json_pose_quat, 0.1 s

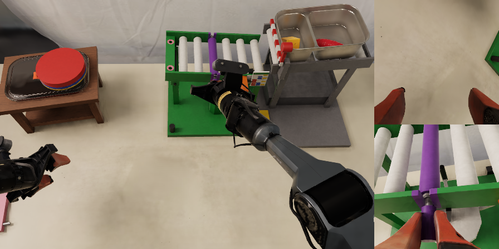R 521 -97 175, 82 14 -56, 0 -97 -24, 14. L 292 298 158, 45 -38 -81, 48 -66 58, 61. Camera -2 -8 849, 51 -1 -86, -2 -100 0
{"right": {"position": [0.521, -0.097, 0.175], "rotation": [0.107, -0.881, 0.055, -0.457], "gripper": 0.014}, "left": {"position": [0.292, 0.298, 0.158], "rotation": [0.267, 0.897, 0.314, 0.160], "gripper": 0.061}}

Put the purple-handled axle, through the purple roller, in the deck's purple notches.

{"right": {"position": [0.523, -0.097, 0.172], "rotation": [0.108, -0.883, 0.056, -0.453], "gripper": 0.030}, "left": {"position": [0.271, 0.357, 0.131], "rotation": [0.164, 0.941, 0.249, 0.163], "gripper": 0.063}}
